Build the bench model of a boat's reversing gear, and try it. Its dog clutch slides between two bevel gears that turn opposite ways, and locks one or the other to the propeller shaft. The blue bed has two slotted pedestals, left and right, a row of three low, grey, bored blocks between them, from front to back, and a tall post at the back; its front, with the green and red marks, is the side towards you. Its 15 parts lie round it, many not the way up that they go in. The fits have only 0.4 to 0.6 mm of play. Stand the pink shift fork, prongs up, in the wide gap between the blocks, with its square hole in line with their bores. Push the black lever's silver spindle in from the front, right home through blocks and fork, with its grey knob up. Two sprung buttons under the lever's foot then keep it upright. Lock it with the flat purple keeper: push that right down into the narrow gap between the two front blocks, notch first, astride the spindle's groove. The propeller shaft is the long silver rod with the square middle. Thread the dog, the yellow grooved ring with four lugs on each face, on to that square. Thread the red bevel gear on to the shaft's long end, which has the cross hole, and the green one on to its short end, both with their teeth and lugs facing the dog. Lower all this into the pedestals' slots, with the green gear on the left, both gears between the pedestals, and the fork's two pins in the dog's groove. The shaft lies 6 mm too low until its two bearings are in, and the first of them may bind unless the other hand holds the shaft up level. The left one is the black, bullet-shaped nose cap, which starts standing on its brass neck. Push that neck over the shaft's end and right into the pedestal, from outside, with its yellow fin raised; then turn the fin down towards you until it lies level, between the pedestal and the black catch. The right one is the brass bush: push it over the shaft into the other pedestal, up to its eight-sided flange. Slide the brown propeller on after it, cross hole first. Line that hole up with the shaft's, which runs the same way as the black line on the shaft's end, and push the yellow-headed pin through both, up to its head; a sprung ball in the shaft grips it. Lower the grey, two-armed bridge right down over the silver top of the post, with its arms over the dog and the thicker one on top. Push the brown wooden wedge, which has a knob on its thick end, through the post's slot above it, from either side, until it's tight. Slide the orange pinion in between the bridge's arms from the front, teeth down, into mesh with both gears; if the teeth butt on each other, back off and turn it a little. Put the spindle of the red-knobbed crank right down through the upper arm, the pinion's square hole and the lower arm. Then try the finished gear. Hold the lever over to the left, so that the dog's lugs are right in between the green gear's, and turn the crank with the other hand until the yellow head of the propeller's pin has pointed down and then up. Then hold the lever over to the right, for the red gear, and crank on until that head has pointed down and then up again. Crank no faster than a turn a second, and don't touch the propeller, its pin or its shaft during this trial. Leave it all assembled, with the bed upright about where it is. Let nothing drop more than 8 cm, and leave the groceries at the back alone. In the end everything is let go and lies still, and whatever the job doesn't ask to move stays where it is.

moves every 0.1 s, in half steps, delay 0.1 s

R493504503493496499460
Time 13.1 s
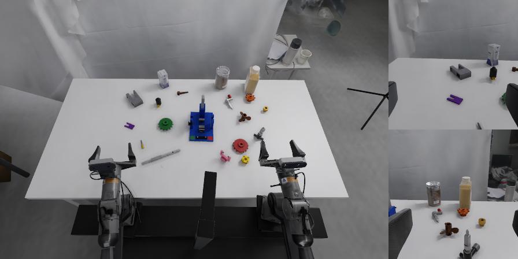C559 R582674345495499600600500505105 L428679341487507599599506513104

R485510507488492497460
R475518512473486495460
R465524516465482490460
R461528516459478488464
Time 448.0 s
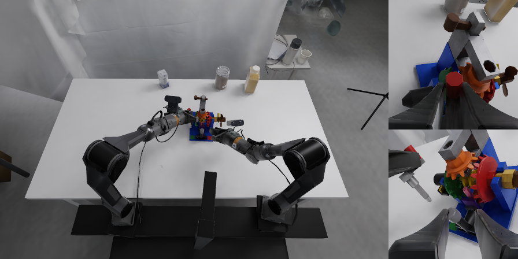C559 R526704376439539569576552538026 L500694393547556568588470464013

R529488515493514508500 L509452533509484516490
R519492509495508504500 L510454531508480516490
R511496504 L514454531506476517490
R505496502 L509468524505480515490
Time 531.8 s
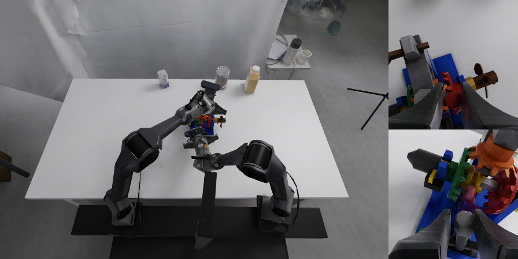C559 R511715380496545589594472518023 L522689394521582554593500463014

hold
hold
R502502499
R502504499502502499500
R502504499
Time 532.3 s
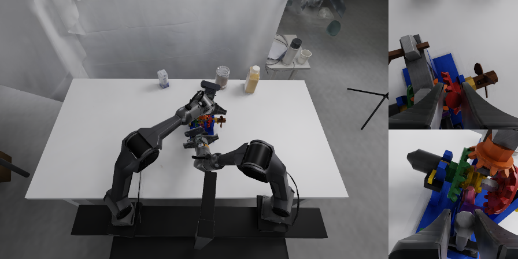C559 R511715380496546589594473518023 L522689394521582554593500463014

R502504499
R503504501
R503504501
R503504501
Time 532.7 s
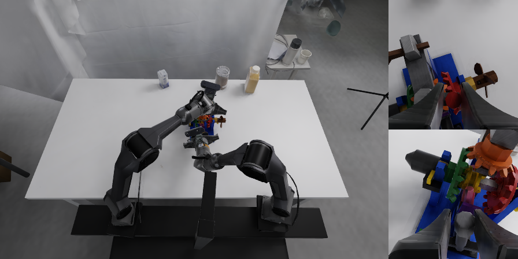C559 R512715380497545589595473517023 L522689394521582554593500463014

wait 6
R497500499498498501500
R497500497
R497500497
R495500498
R492500497499498498500
R492500497
R492500497
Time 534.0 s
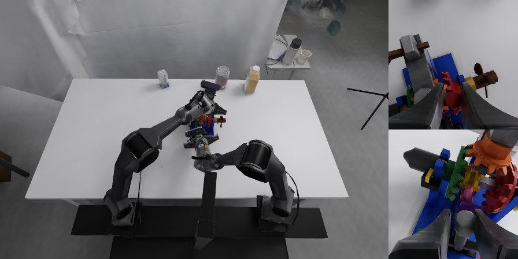C559 R512716380497545589594472517023 L522689394521582554593500463014

R493502499
R495502498499500498500
R495500498
R497500499501500497500
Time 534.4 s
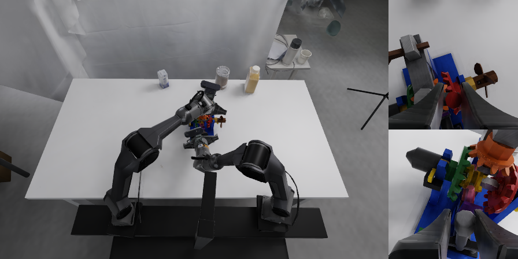C559 R512716380497545589594471517023 L522689394521582554593500463014

R497500497
R497500499501500497500
hold
R497500499500500496500
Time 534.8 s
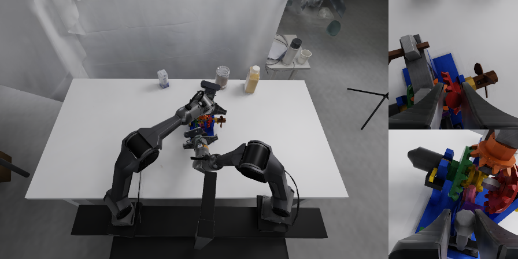C559 R511716380498545589594470517023 L522689394521582554593500463014

hold
hold
hold
hold
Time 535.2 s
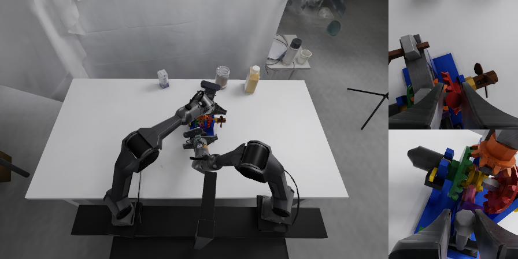C559 R511716380499545589593469517023 L522689394521582554593500463014

R497500499501500497500
hold
hold
R497500499499500498500
hold
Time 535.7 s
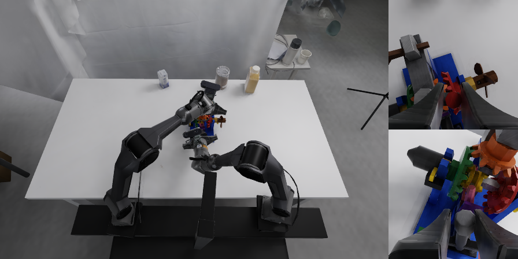C559 R511716380499544590593467517023 L522689394521582554593500463014

hold
R497500499499500498500
hold
hold
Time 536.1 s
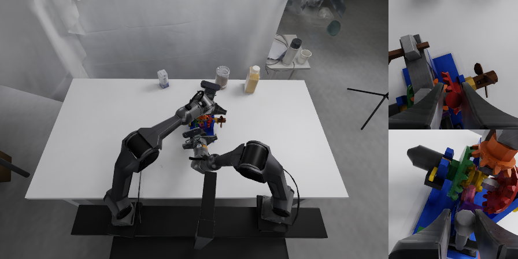C559 R511716380500545589593467516023 L522689394521582554593500463014

R497500499499498498500
hold
R498500501
hold
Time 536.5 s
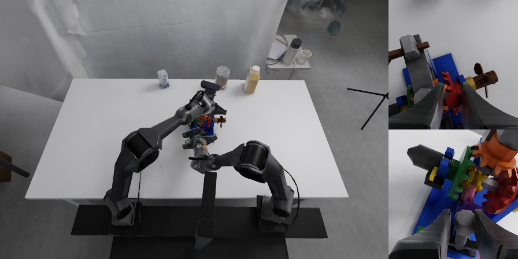C559 R511716380500545589592466517023 L522689394521582554593500463014

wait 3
L500498496
L498496490
L496494486
L493494485
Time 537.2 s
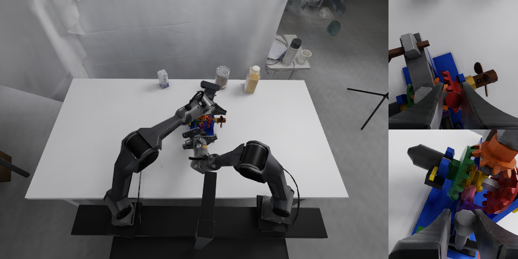C559 R511716380500545589592465517023 L522689393521582554593500464014

L491494486
L490494487
L490494487
L493494490
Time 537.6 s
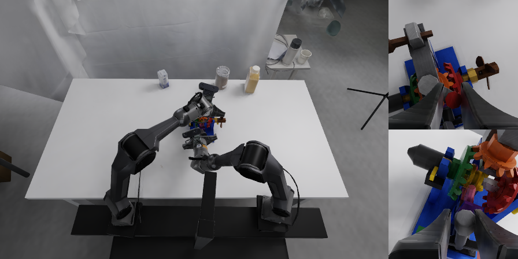C559 R511716380500545589592465517023 L519689390520583553593500464014

L491494495
L490494498
L487494500
L485494500
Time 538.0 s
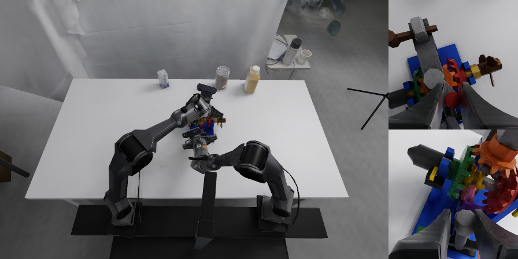C559 R511716380500545589592465517023 L518689390520582553593500464014

L484494499
L485494500
L483494501502500499500
L481494502
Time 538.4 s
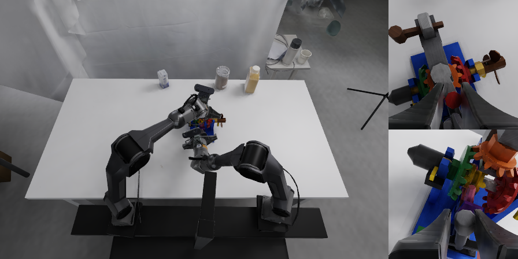C559 R511716380500545589592465517023 L516689389520582553593500465014

L479496503499500498500
L478496504
L484496503
L485494507
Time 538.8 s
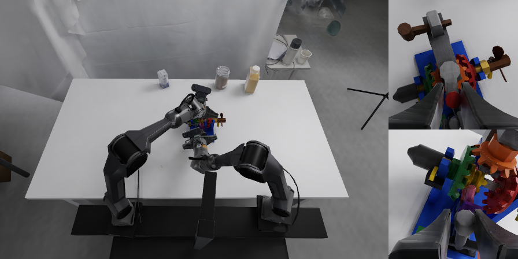C559 R511716380500545589592465517023 L513689389521582553594499465014

L484496509
L481494511
L480494514
L480494514
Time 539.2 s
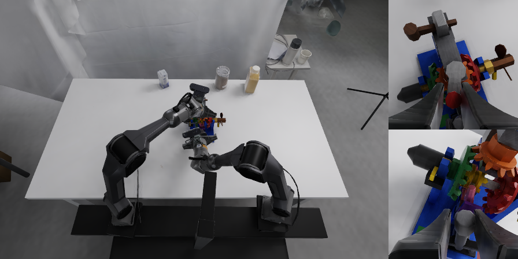C559 R511716380500545589592465517023 L511689390521583552593499465014

L483496516
L485498520
L485498525
L485498529
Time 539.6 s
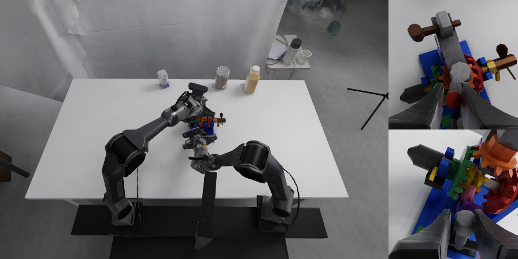C559 R511716380500545589592466517023 L510689391522583552593498464014

L487498530
L489498529
L494500529
L494502529503498501500
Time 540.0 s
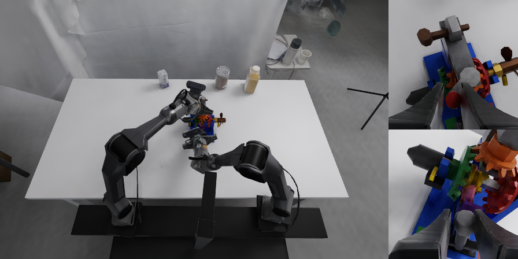C559 R511716380500545589592466517023 L508689393521583552593498464014

L495502531501498502500
L495504531
L495504527
L501504526
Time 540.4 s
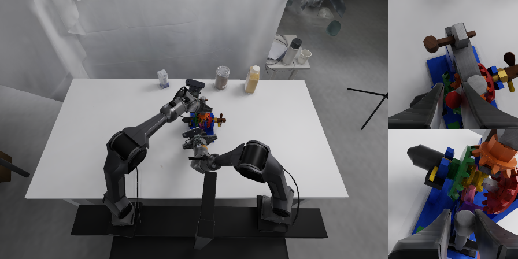C559 R511716380500545589592466517023 L507689396521583552594498466014

L504504527
L506504528
L506504528
L507504525
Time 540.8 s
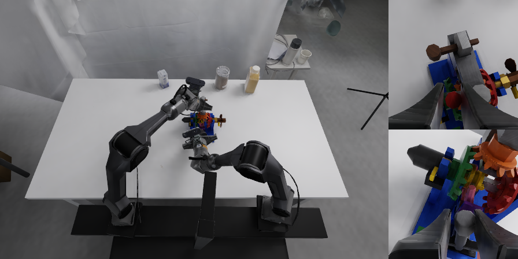C559 R511716380500545589592466517023 L508689399520583552594499466014

L512502521
L515504519501502502500
L519504518
L523504516503504501500
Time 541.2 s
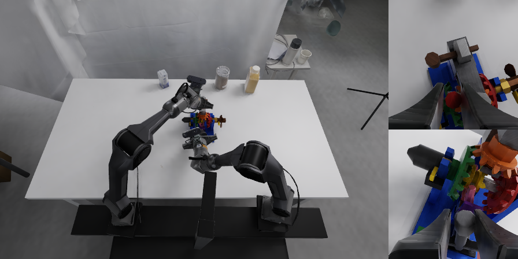C559 R511716380500545589592466517023 L509689401519584552594499466014

L524504513
L524504513
L527504512
L529502511
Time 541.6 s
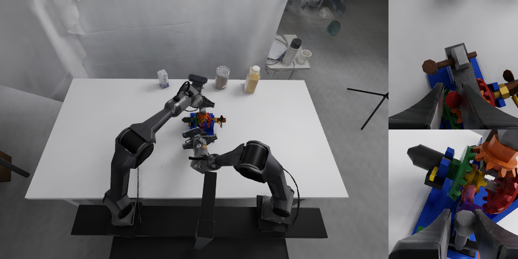C559 R511716380500545589592466517023 L510689402519583552594499466014

L531502510
L533502509
L529502506
L530502504
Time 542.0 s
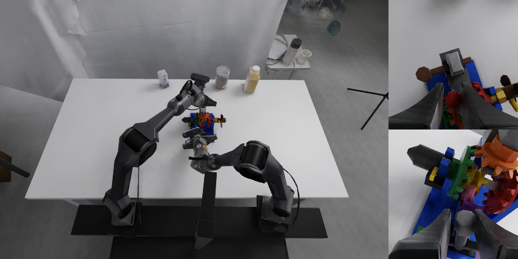C559 R511716380500545589592466517023 L512689403519584551594500466014

L533502500
L534502497
L537502494
L536502492
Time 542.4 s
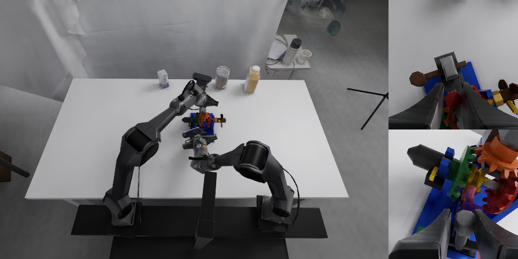C559 R511716380500545589592466517023 L514689404518583552594501466014

L537502490
L537502485
L535502484
L531500486501504497500
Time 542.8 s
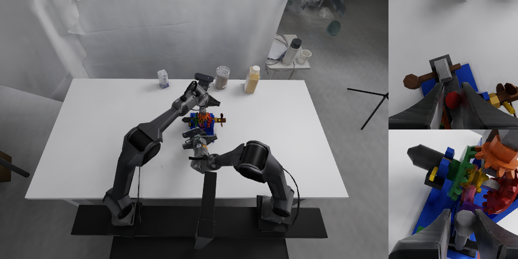C559 R511716380500545589592466517023 L515689404518583553594501467014

L532498488503506497500
L532498488503506497500
L529498487501506497500
L529500487501506497500
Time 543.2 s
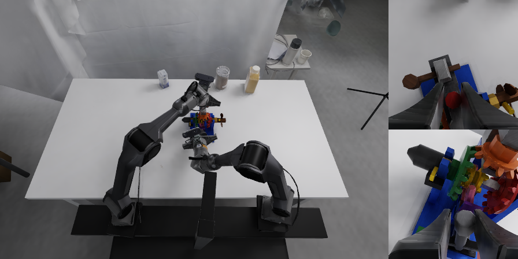C559 R511716380500545589592466517023 L516689404517583553594501467014

L529498487501506497500
L529498487501506497500
L500500500500500500500
L500500500
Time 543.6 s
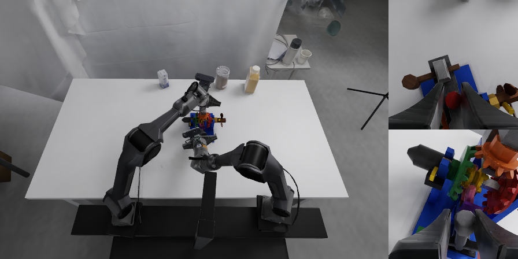C559 R511716380500545589592466517023 L516689404517582554594502467014

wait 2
L508500498499504498500
L514502498500506496500
L521502497500508496500
L522502496499508494500
L523502492500506496500
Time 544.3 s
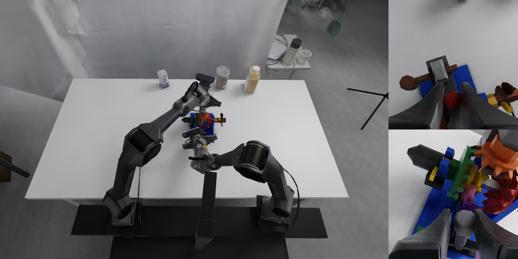C559 R511716380500545589592466517023 L517689404519582554594501466014

L522502490499502498500
L517502490
L510500493
L501498502
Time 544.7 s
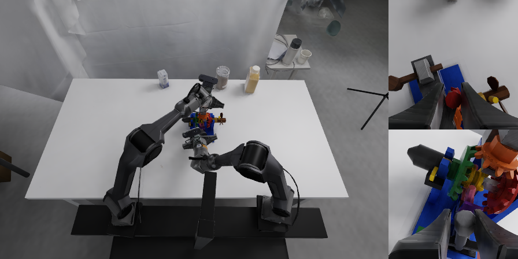C559 R511716380500545589592466517023 L521689402521582553593500463014

L495496504
L494498507
L493498508
L493498508
